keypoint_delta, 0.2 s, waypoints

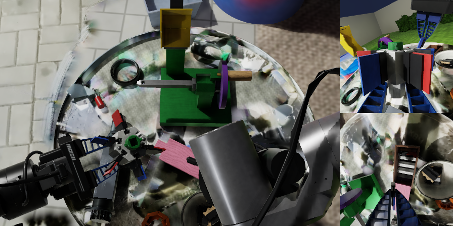R 103 675 195, 14 94 33, -38 35 -86, 9. L -92 681 225, 91 9 41, 37 26 -89, 30. Camera 797, 0 91 41, 100 0 0

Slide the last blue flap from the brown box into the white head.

R500499499505504489497496514 L500500500489492527511508473
